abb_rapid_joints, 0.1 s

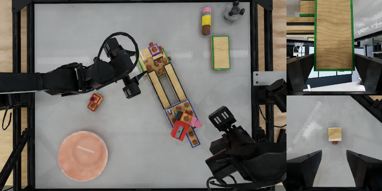R joints 36 89 57 -72 1 -1, -112 -294 92, 15 -19 -97, -79 -61 0, 44. L joints 9 103 46 25 -14 -8, 108 7 108, 36 -79 -50, 91 41 1, 63. Camera -5 -6 716, 1 1 -100, -1 -100 -1
T_ROB_R: MoveAbsJ [36.2,89.2,57.5,-71.9,1.3,-1.5], vmax, fine, tool0;
T_ROB_R: g_MoveTo 44.3;
T_ROB_L: MoveAbsJ [9.3,103.0,45.7,25.1,-13.6,-7.8], vmax, fine, tool0;
T_ROB_L: g_MoveTo 63.2;

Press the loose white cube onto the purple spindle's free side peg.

T_ROB_R: MoveAbsJ [36.9,89.5,57.2,-71.7,1.4,-2.9], vmax, fine, tool0;
T_ROB_R: g_MoveTo 45.9;
T_ROB_L: g_MoveTo 22.3;
